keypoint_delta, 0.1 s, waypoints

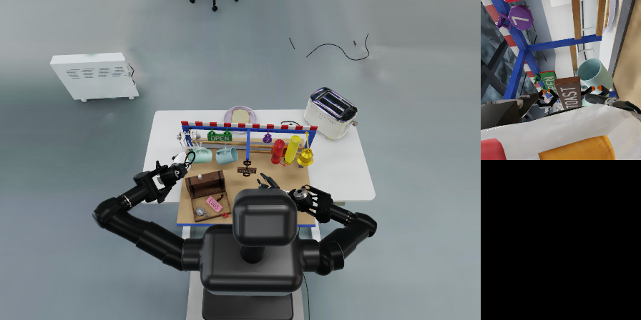R 95 1104 558, -43 -8 90, -18 98 0, 54, tips -45 109 189, -51 188 198, -51 123 149, -71 125 142, -93 128 136. L -299 1089 569, -50 86 -12, 37 34 86, 59, tips -1 124 173, 2 204 183, 17 140 131, 32 150 122, 53 158 115. Camera 1299, 0 86 51, 100 0 0

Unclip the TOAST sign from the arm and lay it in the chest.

R499499501502498503503512502t500501500i500499500 L500500501501502503498499495t500501500i500499500l500500500
